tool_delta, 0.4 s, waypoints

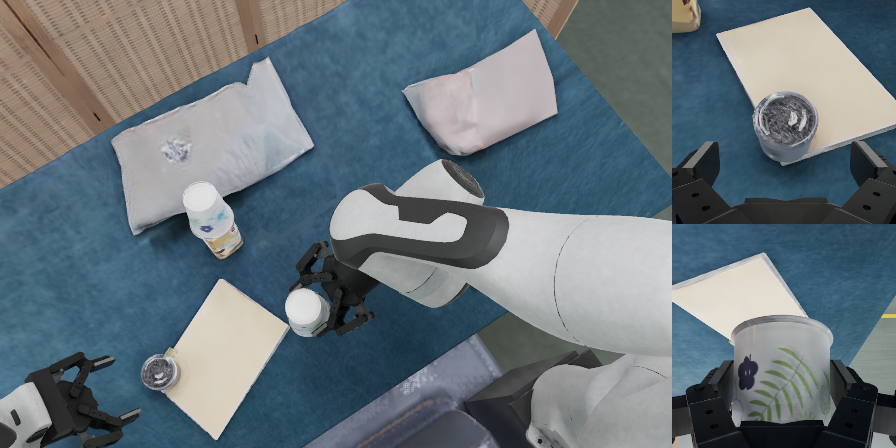R -44 962 162, -60 70 -38, 53 0 -85, 60. L -340 1035 53, 60 71 37, 53 -1 -85, 85. Camera 1124, 0 95 30, 100 0 0

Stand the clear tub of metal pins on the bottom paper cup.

R500500500500500500499 L501501560500500500501
